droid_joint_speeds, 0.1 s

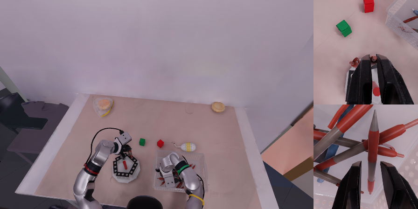R joints -91 -29 78 46 -37 -73 52, 316 -63 29, 5 3 -100, -32 95 1, 24. L joints -85 62 -43 15 -45 66 -52, 383 132 185, 43 -52 -74, -76 -65 2, 8. Camera -46 -31 991, 68 3 -73, 6 -100 1

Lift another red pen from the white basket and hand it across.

[0.00, 0.00, 0.00, 0.00, 0.00, 0.00, 0.00, 0.77, 0.00, 0.00, 0.00, 0.00, 0.00, 0.00, 0.00, 1.00]
